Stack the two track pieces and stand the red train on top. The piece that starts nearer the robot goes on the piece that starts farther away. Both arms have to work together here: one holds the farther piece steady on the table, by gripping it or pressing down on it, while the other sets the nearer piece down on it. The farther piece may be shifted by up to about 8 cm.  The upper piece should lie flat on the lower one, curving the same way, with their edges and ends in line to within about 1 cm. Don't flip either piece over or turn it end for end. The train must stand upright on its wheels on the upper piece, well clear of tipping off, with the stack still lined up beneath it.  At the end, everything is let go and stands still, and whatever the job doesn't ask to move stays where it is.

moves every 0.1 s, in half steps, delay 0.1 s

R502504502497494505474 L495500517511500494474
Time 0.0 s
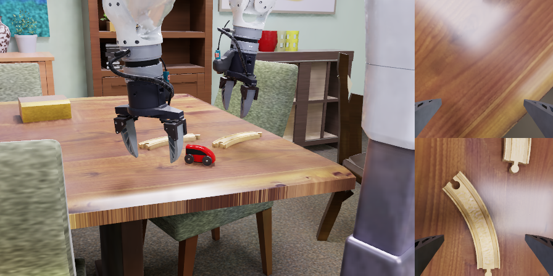C516 R518561520486599500457494590077e585432519 L476569446510599508588495452076e496466374

R502508502492490512474 L492502534521500490474
R511516506488488514485 L476504559527498489486
R515520505488486512500 L472506582528500487500
R519528507488486512500 L462506596528500487500
R518534509486486515500 L463508602530500487500
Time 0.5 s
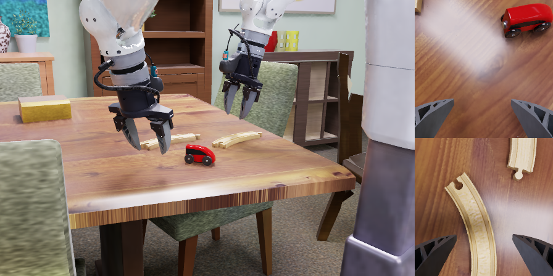C516 R519564521475596490447495585057e589434525 L471569463521593531587497451057e493467381

R522536510484486513500 L461510604530500487500
R520536509484486513500 L463512604528500485500
R514530510486486513500 L468512593528502487500
R512526508486486511500 L472514582528502487500
R508522509488488510500 L478514561524500486500
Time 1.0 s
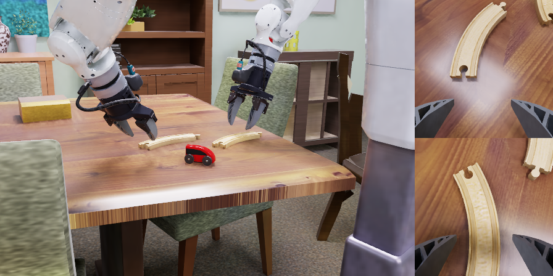C516 R523572522466590472435499576057e594441534 L462570490533576556586500450057e487472400

R506520509488490510500 L484512546522500488500
R505512505493494505500 L492510522511500494500
R503506506 L499508504
L500500502
hold
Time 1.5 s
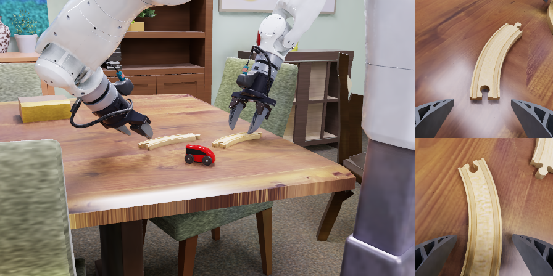C516 R524574523464587466432500573057e595446537 L460572496537569563586500450057e487480409

hold
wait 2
R496506499 L505512505
R493514495 L510522508
R492518491 L514530512
R490518490 L513532514
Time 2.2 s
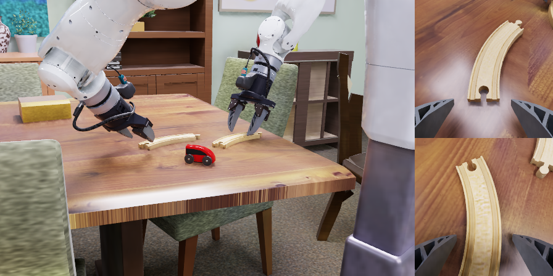C516 R523577522464587466432500573057e594448537 L462575497537569563586500450057e487481410

R490516492 L508526513
R493512493 L506520511
R495506497 L501510506
R496500499
hold
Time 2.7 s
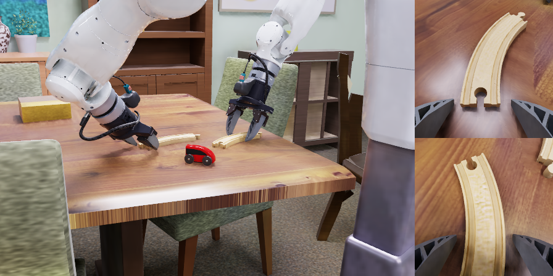C516 R522579521464587466431500573057e593450537 L463580499537569563586500449057e488484413

hold
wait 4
R500500500500502500460 L500500500502500500460
R500500500500502500460 L500500500502500500460
R502500498500500500460 L500500500500500500460
R500500500500500500463 L500500500500500500463
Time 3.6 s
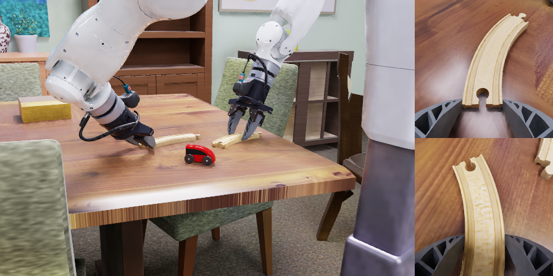C516 R521579521463587466432500573038e593450537 L463579499537568563586500450038e488484413

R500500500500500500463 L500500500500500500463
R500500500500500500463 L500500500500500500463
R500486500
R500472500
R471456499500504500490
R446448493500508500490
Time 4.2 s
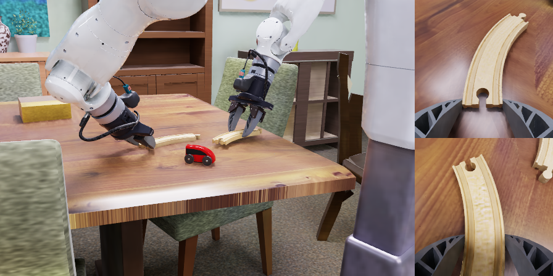C516 R519573521464587467434501575038e591448535 L463579499537568563586500450038e488484413

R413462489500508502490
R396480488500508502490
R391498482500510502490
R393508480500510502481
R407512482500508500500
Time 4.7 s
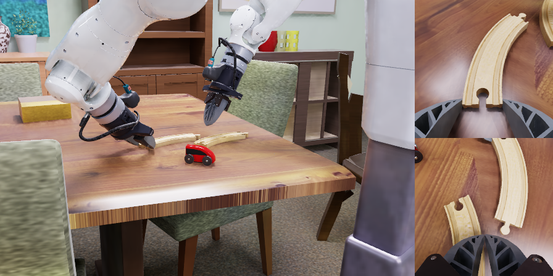C516 R496570518460587470440500580000e584450530 L463579499537568563586500450038e488484413

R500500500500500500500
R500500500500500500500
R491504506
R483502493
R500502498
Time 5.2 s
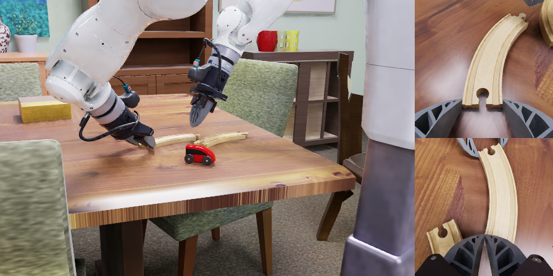C516 R491570517460587471441500581000e581454528 L463579499537568563586500450038e488484413

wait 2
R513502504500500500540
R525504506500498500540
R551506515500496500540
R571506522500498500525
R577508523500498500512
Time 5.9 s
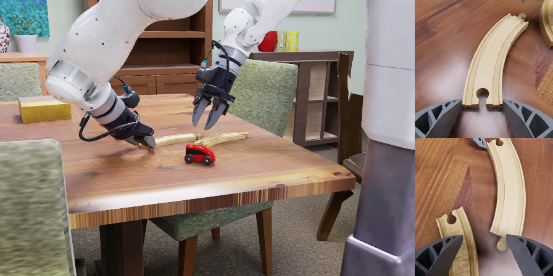C516 R500571519460587469439500580052e584452531 L463579499537568563586500450038e488484413

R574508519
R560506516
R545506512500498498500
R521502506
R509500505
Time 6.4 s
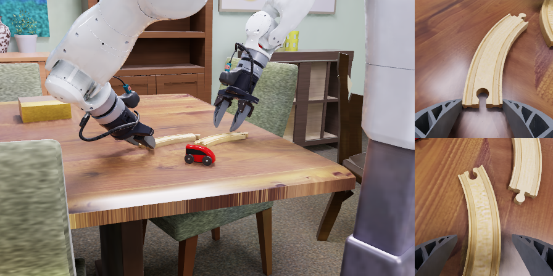C516 R513573522461587468438501578055e591448535 L463579499537568563586500450038e488484413

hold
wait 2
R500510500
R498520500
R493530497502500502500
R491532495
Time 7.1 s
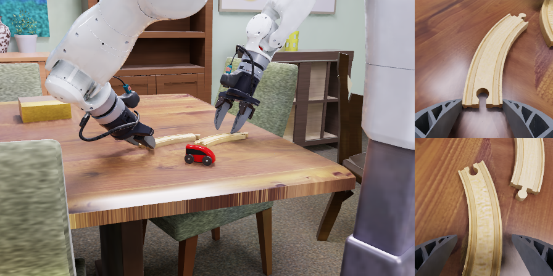C516 R512576521461587469438500578055e590450535 L463579499537568563586500450038e488484413

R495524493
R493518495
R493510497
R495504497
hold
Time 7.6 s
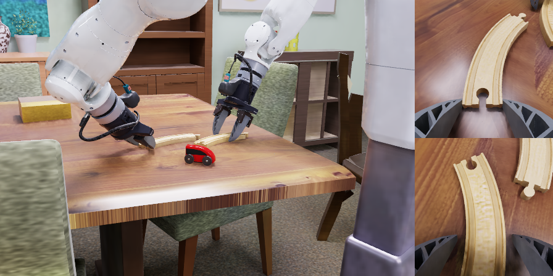C516 R511579520461587469438500578055e588453535 L463579499537568563586500450038e488484413

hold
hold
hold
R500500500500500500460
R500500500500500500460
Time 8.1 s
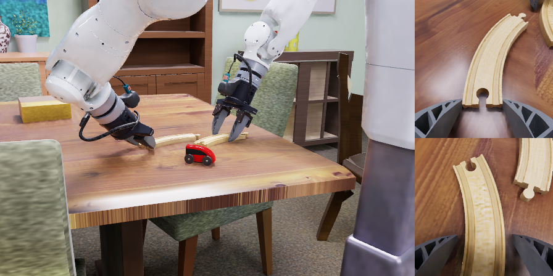C516 R511579520461587469438500578042e588453535 L463579499537568563586500450038e488484413

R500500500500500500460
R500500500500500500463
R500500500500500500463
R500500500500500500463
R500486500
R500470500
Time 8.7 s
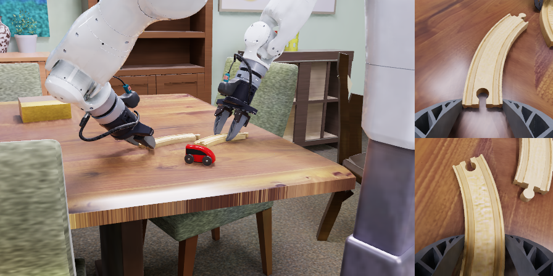C516 R511579520461587469438500578038e588452534 L463579499537568563586500450038e488484413

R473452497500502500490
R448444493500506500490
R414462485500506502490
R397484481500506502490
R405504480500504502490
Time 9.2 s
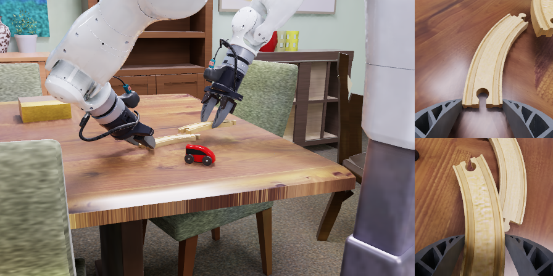C516 R496570518460587471442500581038e584452530 L463579499537568563586500450038e488484413

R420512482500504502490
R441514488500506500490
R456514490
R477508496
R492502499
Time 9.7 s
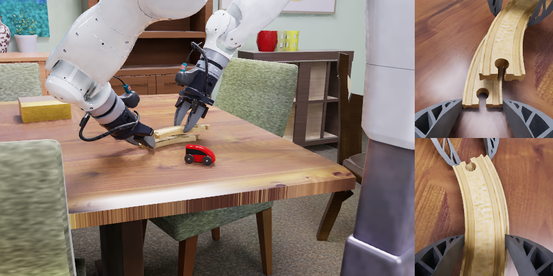C516 R482573515458587473444500583038e576461524 L463579499537568563586500450038e488484413

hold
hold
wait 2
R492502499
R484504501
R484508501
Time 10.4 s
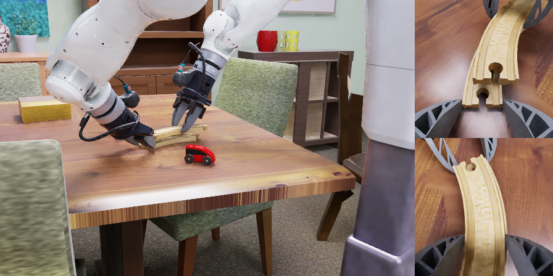C516 R480573515458587472445500583038e575463522 L463579499537568563586500450038e488484413

R486512502500498498490
R492516501
R492516503
R498514502
R500510502
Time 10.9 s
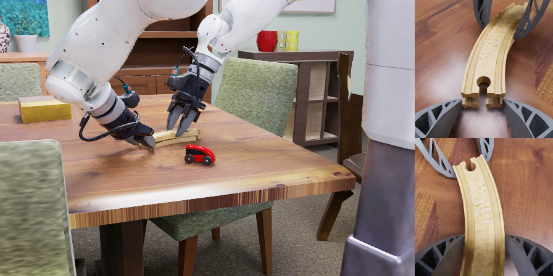C516 R478576515459587472444501583038e573468520 L463579499537568563586500450038e488484413

R501506504
R503504504
R502504502
R502504502
R502504502
R502504502
R502504502
R502504502
R502502502
R502502502
R502502502
R502502502
R502502502
R502502502500500500517
R502502502500500500517
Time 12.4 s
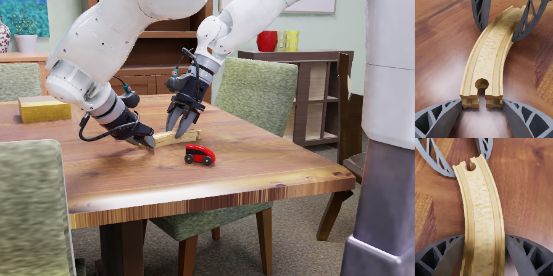C516 R478577515459587472444500583046e572469520 L463579499537568563586500450038e488484413

R502502500500500500514
R495494497
R496494499
R496494499
R496494499
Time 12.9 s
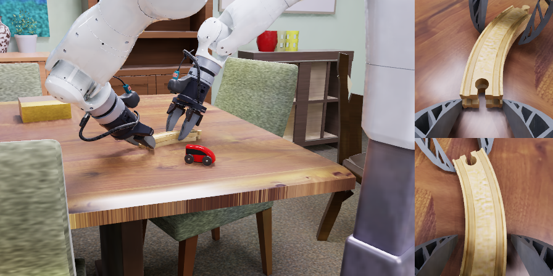C516 R478577515459587472444500583054e573468521 L463579499537568563586500450038e488484413

R505482505 L500500500500500500519
R514468510 L500500500500500500519
R538454532 L500500500500500500515
R559448549
R574456564 L498492498
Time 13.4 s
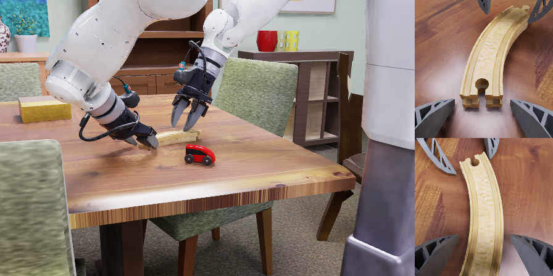C516 R487568522459587471443501582054e579458526 L463579499537568563586500450056e488483413

R581468569 L497482494
R580480565 L498464486495514505500
R576484562 L500452480487528508500
R559490547 L514446473486538513500
R543494537 L534450464485546517500
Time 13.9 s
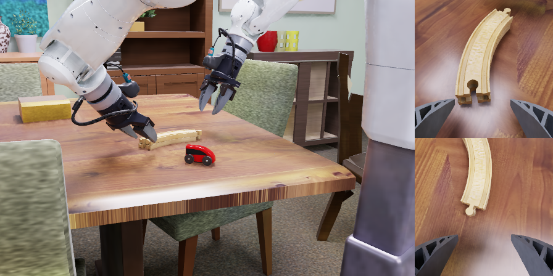C516 R503563535459587472444500583054e589449534 L465571494543575550576500435056e487478413

R521498517 L553464456483552519500
R510500508 L561472457485554521500
L569484455486556523494
L569488455488556524494
L568492462492554526492
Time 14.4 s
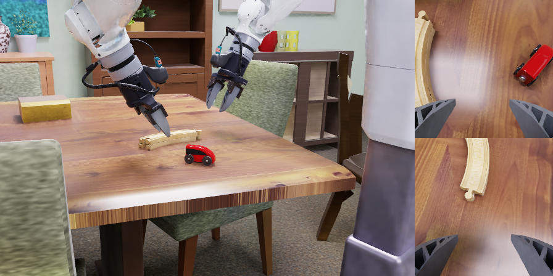C516 R506563537459587472444500583054e592447536 L480566482542589516535499406051e487465411

L563496465495554527495
L556498470496554525500
L548498475498552525500
L537498481502546522500
L530498485503544520500
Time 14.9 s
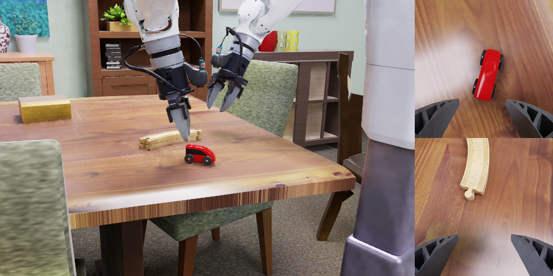C516 R506563538459587472444500583054e592447536 L493566474522597497489500401047e487457408

L515498491502524512500
L510498498500506502500
hold
hold
L504510501500504500500
L511522502500506500500
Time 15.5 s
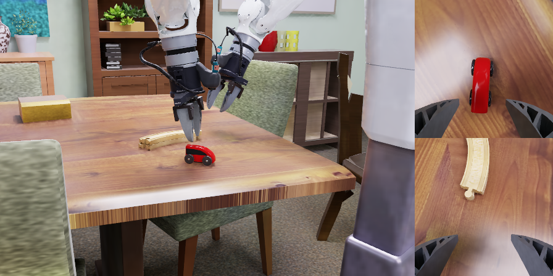C516 R506563538459587472444500583054e592447536 L495567474517599496477500403047e488456408

L514534498500508500500
L511538496498508500500
L511532494
L506524497
L502514498
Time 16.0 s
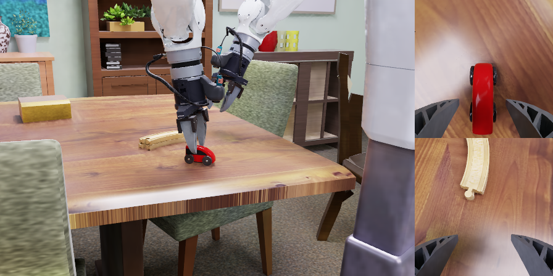C516 R506563538459587472444500583054e592447536 L497574473516599495473500404047e487458410

L502506498
hold
hold
L500502500500502498460
L500502500500502498460
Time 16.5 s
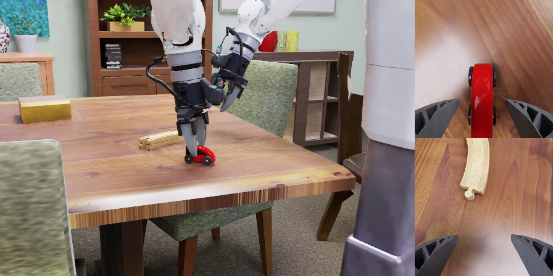C516 R506563538459587472444500583054e592447536 L497575473517598495472500404026e487458411

L500500500500500500469
L502500500500500500481
L502500500500500500481
L500500500500500500481
L498484502500494500490
L496468503500486500490
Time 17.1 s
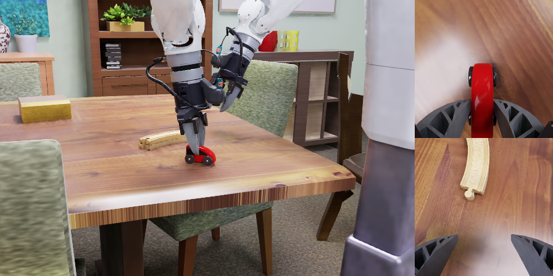C516 R506563538459587472444500583054e592447536 L497573473517598495476499403020e487458412

L480456534502470502490
L464450563502458502490
L451462590502452502490
L447478601500450502490
L446492599500450500490
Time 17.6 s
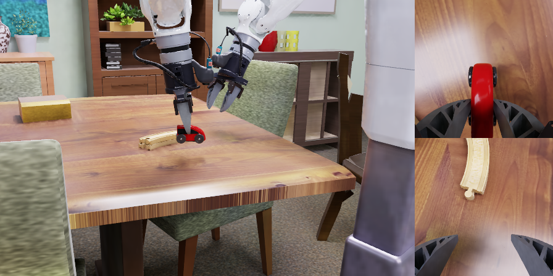C516 R506563538459587472444500583054e592447536 L488565489517599502513500401020e488457418

L449496600500448500490
L455500589500448500490
L463504580500452500490
L472506558498462500490
L480506546500470500490
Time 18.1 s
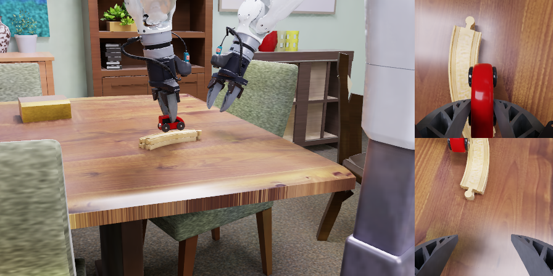C516 R506563538459587472444500583054e592447536 L476565511514599509557500418020e491462434

L492502526500484500490
L499500508
hold
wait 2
L500506500
L500512502
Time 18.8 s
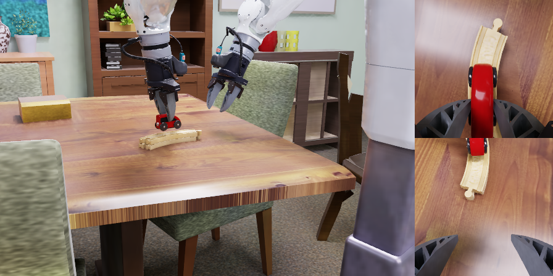C516 R506563538459587472444500583054e592447536 L475566513514599510560499420020e492464438

L502514502
L502514502
L500512502
L500510500
L500506500502502500527
